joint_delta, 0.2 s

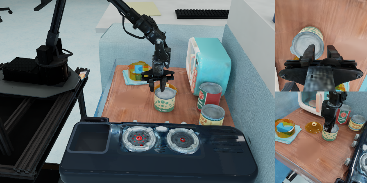R joints -2 20 17 4 50 -106, 337 -11 78, 0 0 -100, -98 -19 0, 25. Camera 359 -663 520, -10 81 -58, 99 13 0

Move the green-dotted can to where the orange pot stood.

R501521501501485493501
